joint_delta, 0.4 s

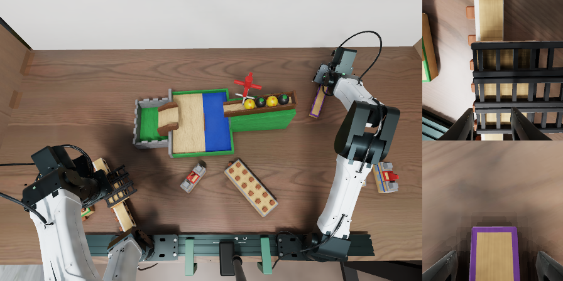R joints -12 148 113 -11 9 9, 622 -415 14, 63 -30 -72, -42 -91 0, 58. L joints 34 63 45 -62 0 4, 158 362 132, 14 10 -99, 52 -86 -1, 29. Camera 60 37 806, 34 2 -94, 0 -100 -2

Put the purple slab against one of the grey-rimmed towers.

R499527557486497494501 L500500500500500500499
